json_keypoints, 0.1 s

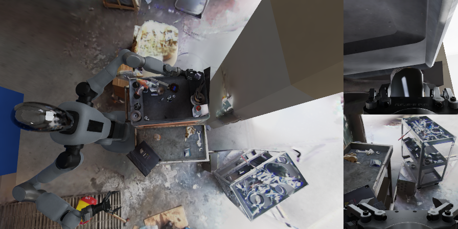R 298 -473 173, 76 28 -58, 35 -94 0, 102. L 748 581 54, 93 10 -35, -6 99 11, 59. Camera 602 -21 1305, -3 17 -98, 99 14 0
{"right": {"points": [206.1, -506.9, 242.9, 276.4, -416.0, 173.0, 318.6, -530.2, 172.8]}, "left": {"points": [635.9, 569.3, 96.0, 745.4, 619.9, 58.6, 750.3, 541.9, 50.0]}}

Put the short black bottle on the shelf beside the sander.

{"left": {"points": [647.4, 568.8, 91.0, 757.9, 598.5, 50.0, 760.2, 560.6, 46.5]}}
